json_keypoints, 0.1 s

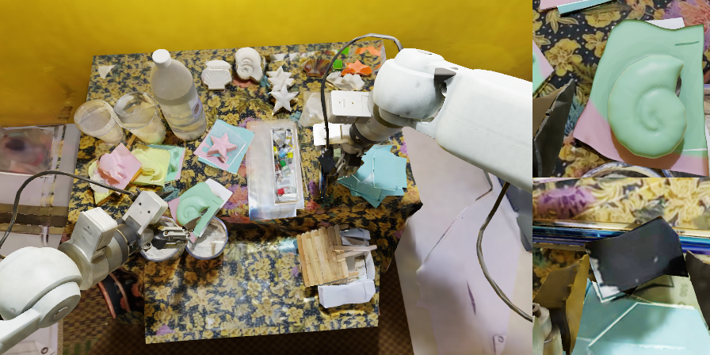R 584 -122 168, 6 20 -98, 100 -6 5, 53. L 502 187 188, 54 -47 -70, -69 -72 -5, 78. Camera 294 35 858, 36 -2 -93, -7 -100 0
{"right": {"points": [576.4, -146.4, 285.0, 547.3, -120.2, 165.8, 620.4, -124.6, 169.5]}, "left": {"points": [437.5, 243.5, 271.7, 468.1, 151.5, 185.6, 536.2, 222.4, 190.2]}}

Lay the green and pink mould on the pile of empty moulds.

{"right": {"points": [576.4, -146.4, 284.9, 552.1, -120.5, 166.0, 615.5, -124.3, 169.2]}, "left": {"points": [427.6, 247.5, 245.0, 458.7, 154.2, 160.4, 526.7, 225.6, 164.2]}}
